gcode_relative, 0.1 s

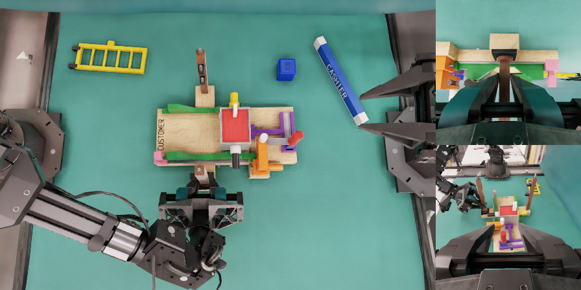R 16 -215 248, 8 93 -37, 100 -8 1, 36. L -69 42 68, 71 0 -71, -1 100 -1, 16. Camera -130 10 673, 22 0 -98, 0 -100 0

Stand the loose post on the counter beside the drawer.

T1 G91 G1 X0.0 Y0.0 Z0.0 A0.0 B0.0 C0.0 S36.5
T2 G91 G1 X0.6 Y1.2 Z0.7 A0.0 B0.0 C-0.8 S0.0
